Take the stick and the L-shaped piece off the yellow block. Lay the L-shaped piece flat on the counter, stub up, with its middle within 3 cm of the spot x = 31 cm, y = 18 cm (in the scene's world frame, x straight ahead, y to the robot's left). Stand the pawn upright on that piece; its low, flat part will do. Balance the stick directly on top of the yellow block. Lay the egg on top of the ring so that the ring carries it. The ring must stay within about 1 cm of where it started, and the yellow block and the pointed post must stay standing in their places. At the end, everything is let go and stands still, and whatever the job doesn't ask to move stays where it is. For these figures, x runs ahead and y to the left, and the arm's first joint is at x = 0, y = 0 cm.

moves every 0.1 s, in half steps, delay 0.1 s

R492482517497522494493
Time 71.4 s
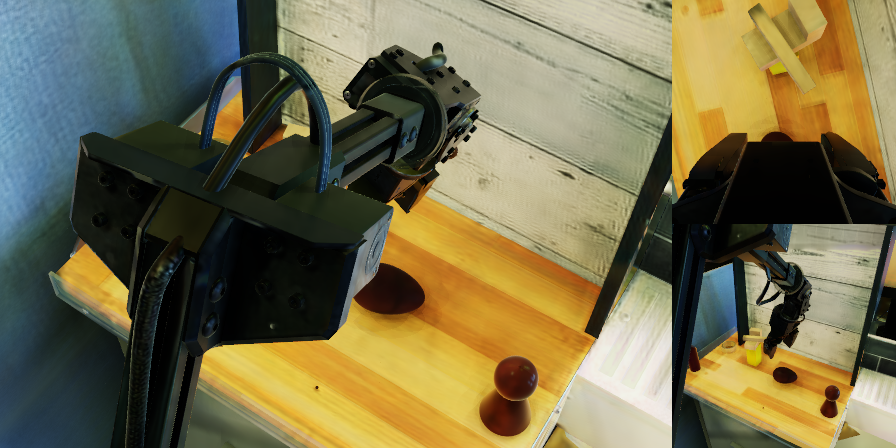C553 R509646359476595521427496432051

R483466530493544489493
R463466552482562486500
R446472566477578486500
R437484569473578491500
R432498565469576495500
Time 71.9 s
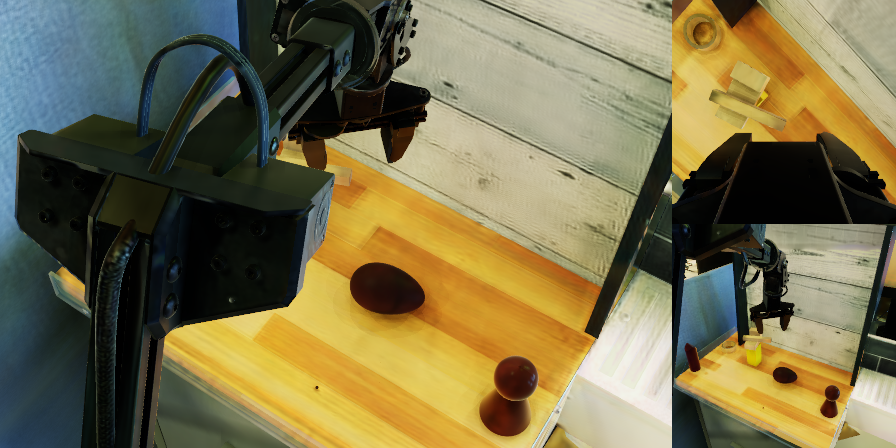C553 R504637370495598518401497488044

R451514549476558498500
R467530531480540500500
R487538513488522499500
R499540506
R506526499
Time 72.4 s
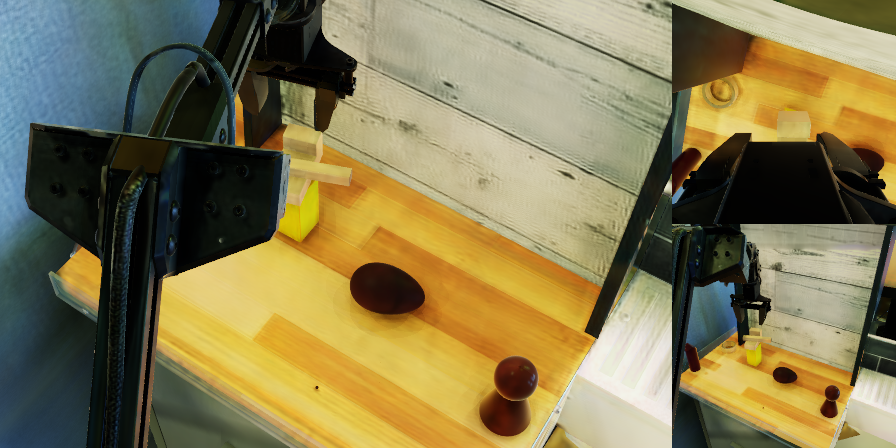C553 R494639379498600504404497529044

R508512497
R508506497
R508504499
R508504497
R506504497
R506502499
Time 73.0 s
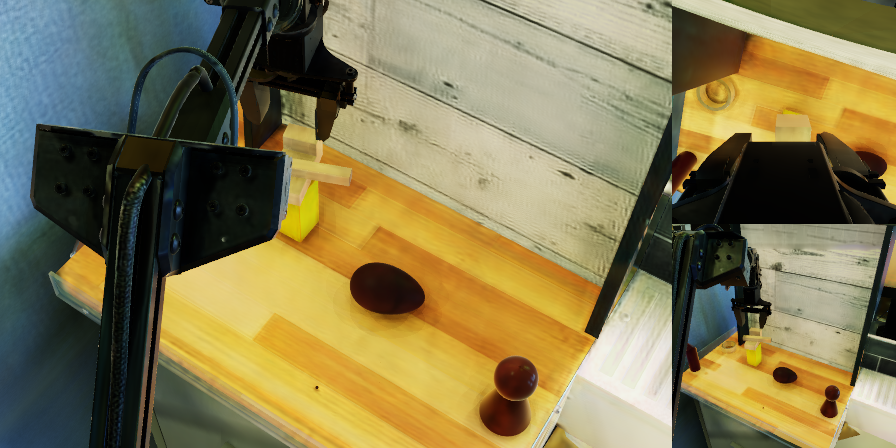C553 R494641379498600503404497529044

hold
hold
hold
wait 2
R506514495
R508522495
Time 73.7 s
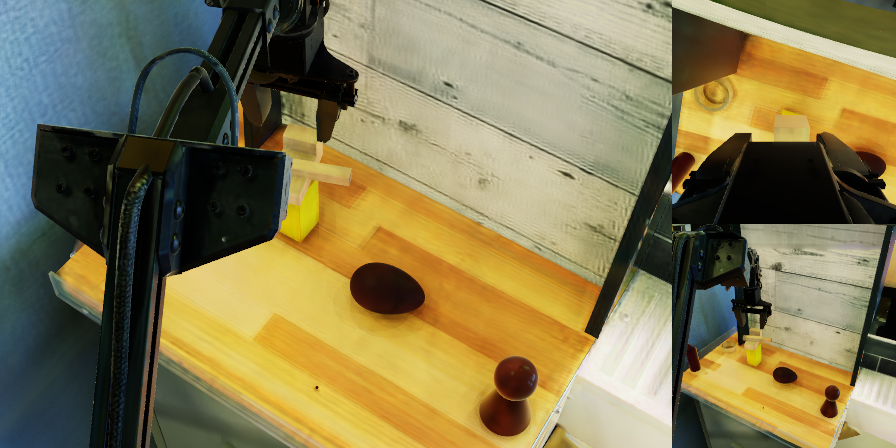C553 R494641380499600503404498529044

R509526493498502500500
R509524489
R505518491
R503516494
R504516496
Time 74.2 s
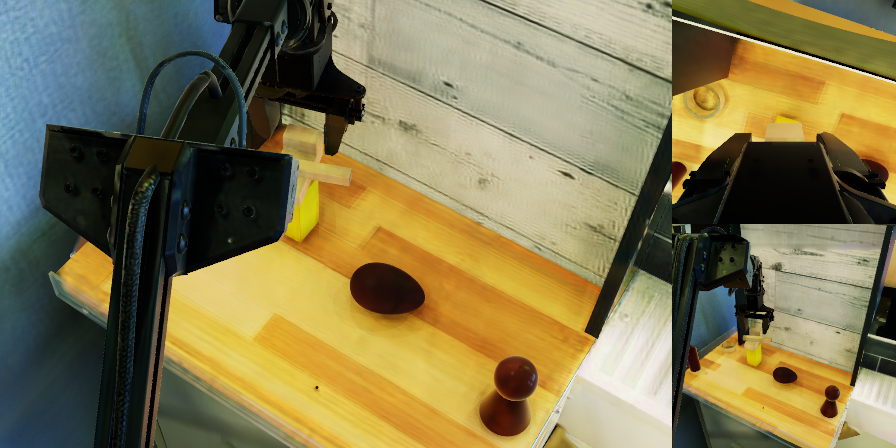C553 R496645379499600504405498530044

R502520496
R502520496
R501516494
R500508496498498500500
R500506496498498500474
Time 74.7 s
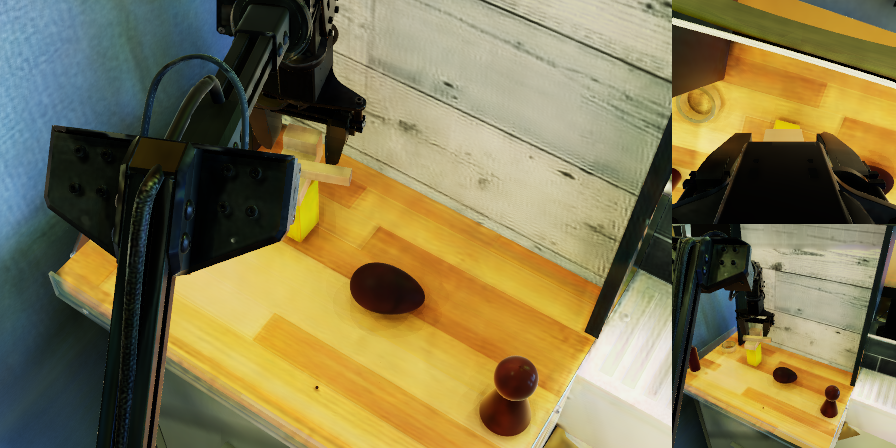C553 R496648379499600504405498531044

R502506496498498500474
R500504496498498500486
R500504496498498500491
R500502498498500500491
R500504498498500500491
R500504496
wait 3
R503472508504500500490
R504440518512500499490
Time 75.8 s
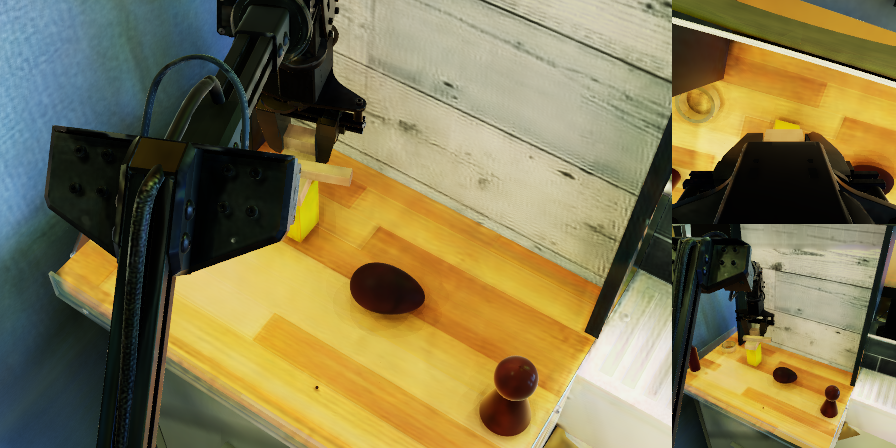C553 R496648379499600504405498531028

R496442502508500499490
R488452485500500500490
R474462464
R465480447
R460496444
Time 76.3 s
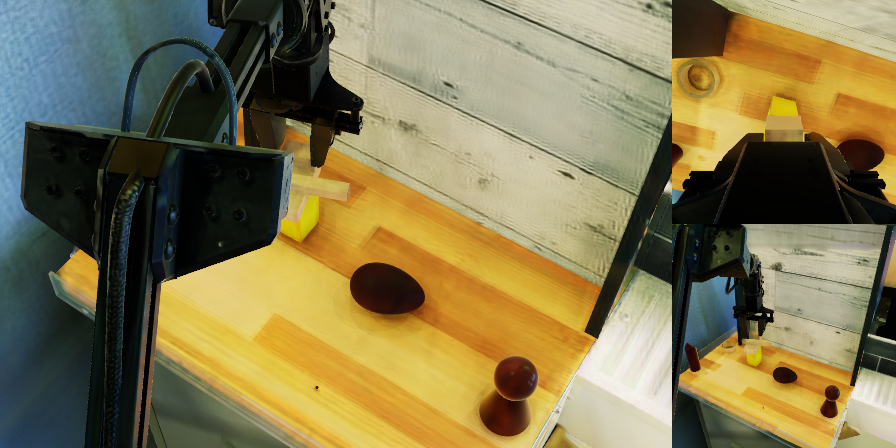C553 R495644372499600500405499531023

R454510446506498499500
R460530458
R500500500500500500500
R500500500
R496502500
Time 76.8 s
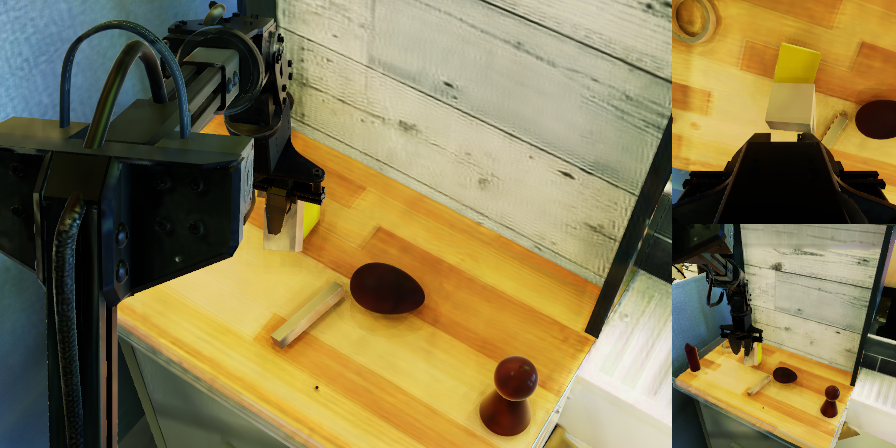C553 R488648362499600500405499530018

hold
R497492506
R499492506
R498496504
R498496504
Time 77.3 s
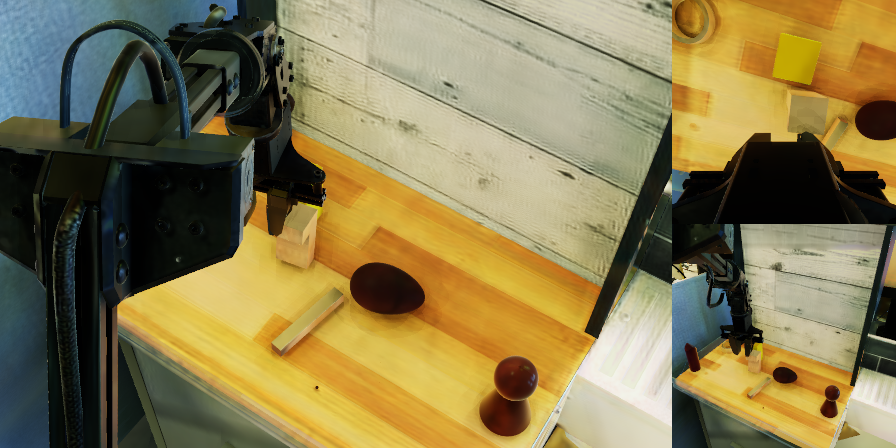C553 R488649362499600500405499531018

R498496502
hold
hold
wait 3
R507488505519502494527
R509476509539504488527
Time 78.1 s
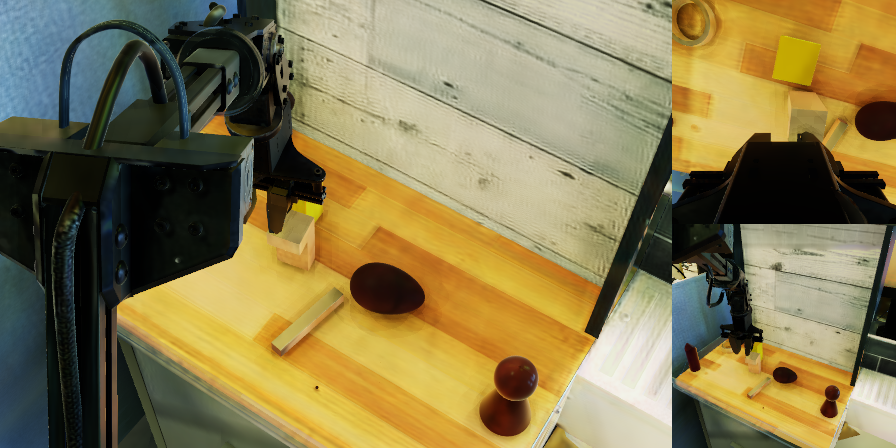C553 R489649363500600503405499531023

R516474500551506483515
R517480492556508480500
R511494489541504484500
R505504493523500492500
R499522494508500497500
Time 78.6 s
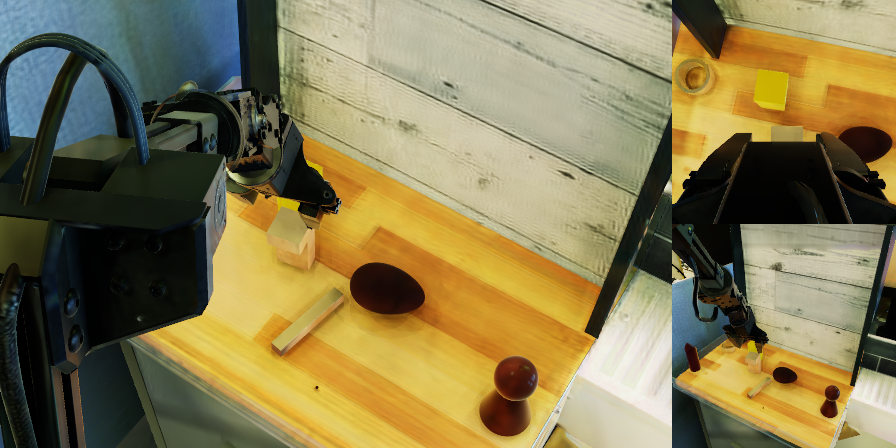C553 R493646363515589542407498537044

R495536492496498500500
R495528494
R497518494
R498510496
R496508496
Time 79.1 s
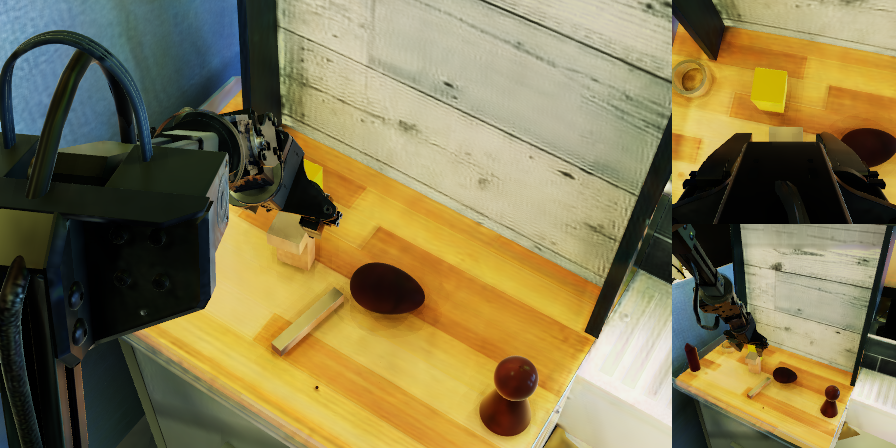C553 R493648363516588544407498538044

R498508496
R496508496
R498508498
R498506498
hold
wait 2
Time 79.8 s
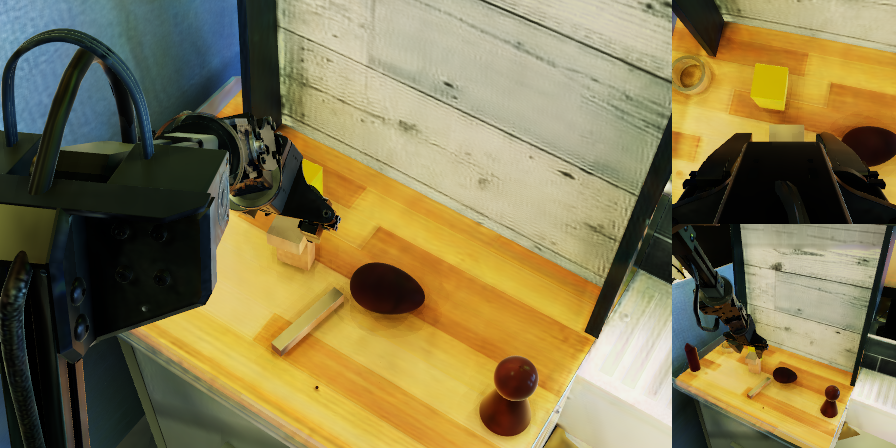C553 R493649363516589544407498537044

R500512498
R504524496
R503526494498500498500
R504518496
R502514498
R502514500
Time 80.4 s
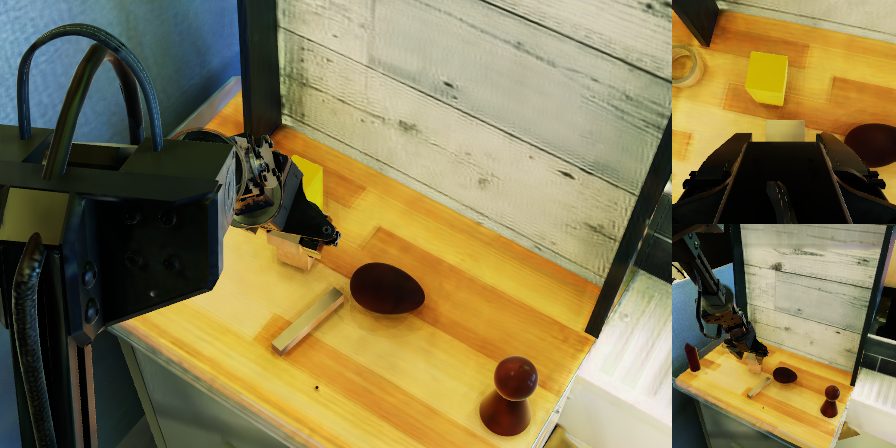C553 R493654362516589544407499537044

R502516500
R502514500
R504508500
R508504497498502500500
R508502499500502500474
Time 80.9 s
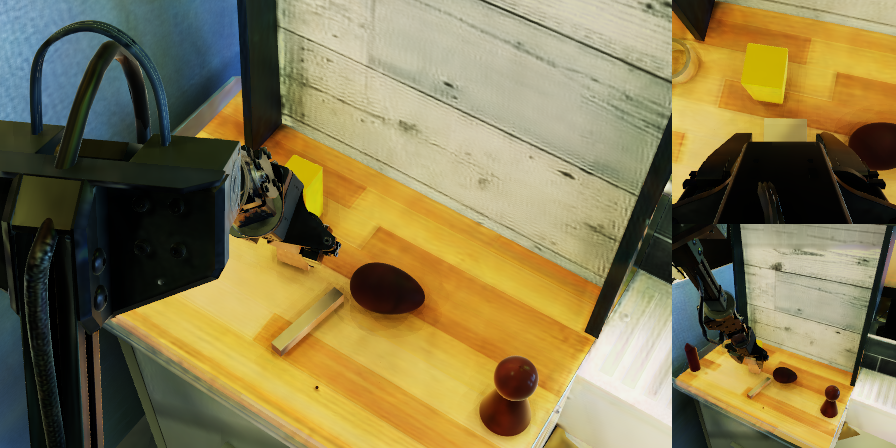C553 R493657362516589543407499537044

R506500499500502500474
R504500500500502500486
R504500500500502500491
R502498502500502500491
R504500500500502500491
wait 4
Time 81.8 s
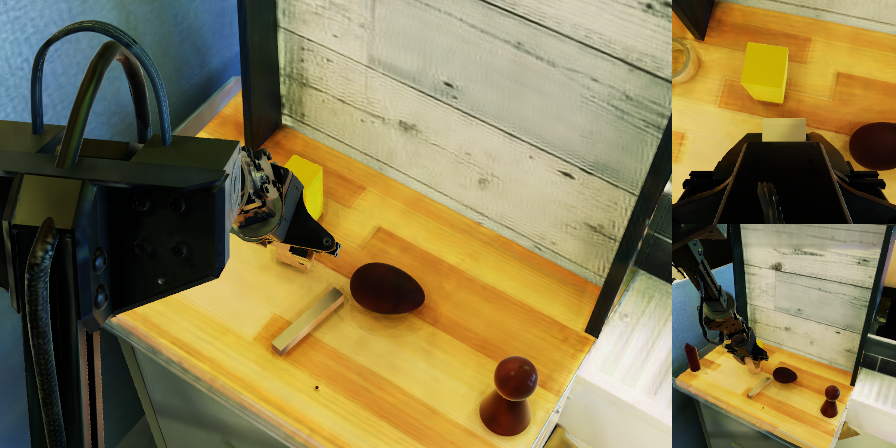C553 R493657362516589543407499537028

R503470506504500498490
R505440512508502499490
R494452505489520509490
R486466499470540519490
R486484497464548526490
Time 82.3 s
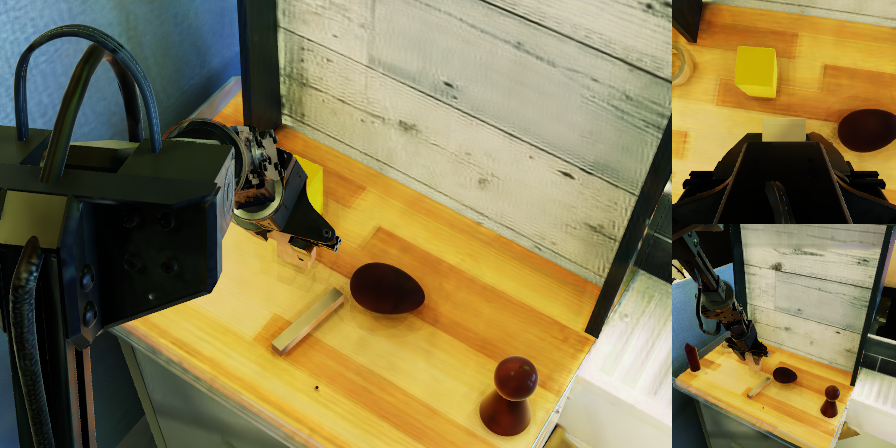C553 R493652360517593533412499547028

R489498493463552530490
R489508489465552534490
R489510491470554537490
R493508491472556541490
R497508490476556543490
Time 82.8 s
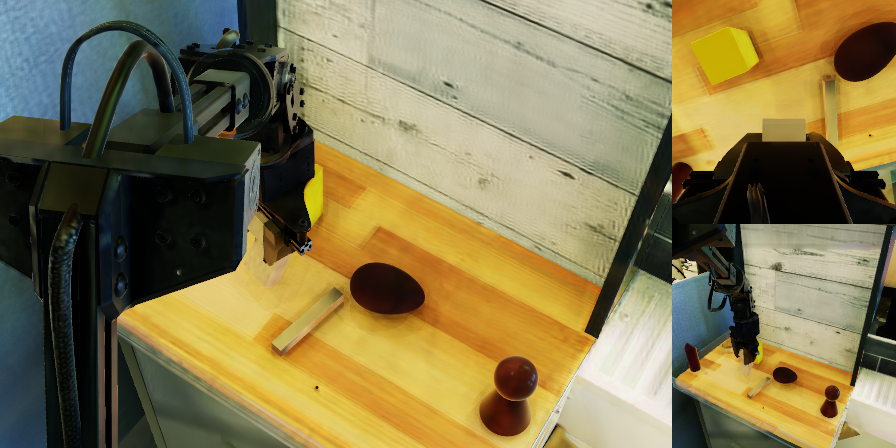C553 R489650358495600499442498582028

R497508492480556544490
R499508492485556548490
R499510490489558549490
R498510484491558549490
R501510486497558549490
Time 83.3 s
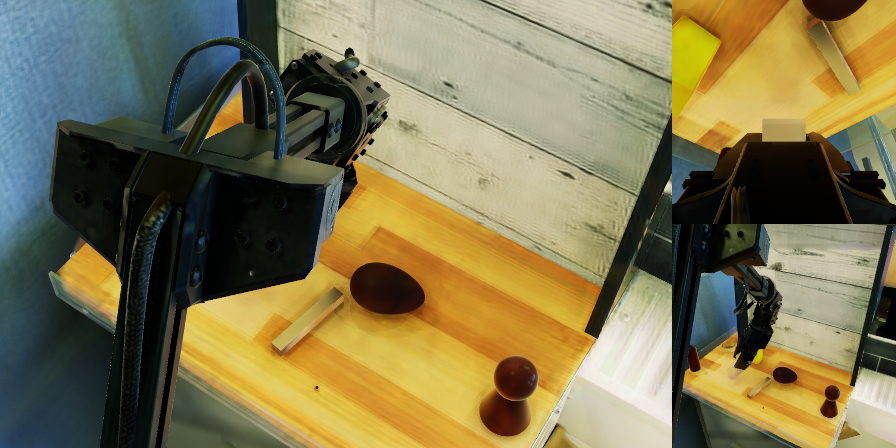C553 R485652356452588498489496599028

R501512488503558548490
R501510492511556547490
R503510492513558545490
R503512490512554541490
R499514490516546539490
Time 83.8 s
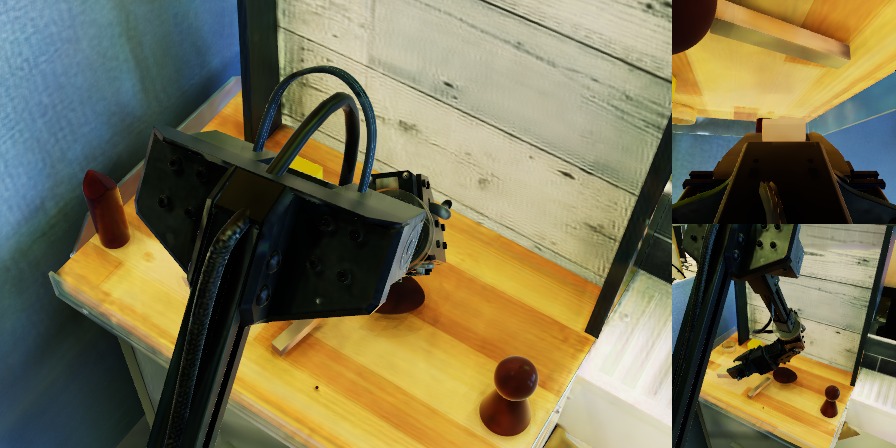C553 R482654354425557533538497592028

R501520494508526523490
R503526494501508508490
R502514500
R502502504
R502498504
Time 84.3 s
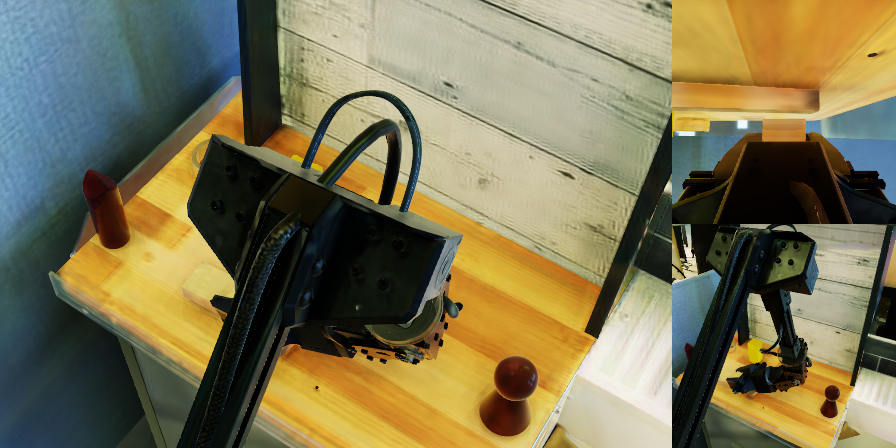C553 R482659352424546546552499586028

R500498504
R502498504
R503496506
R500498504
hold
hold
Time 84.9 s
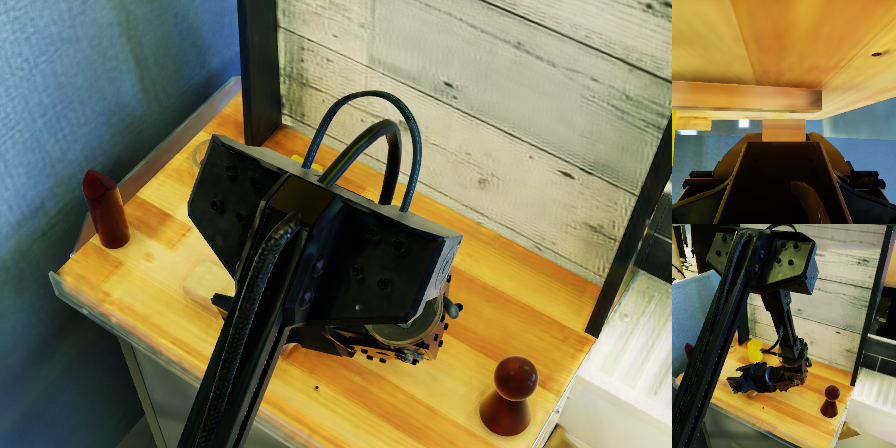C553 R482659352424546547552499585028

hold
R504504502
R504510504
R507514505502500500490
R507510507
R506508503
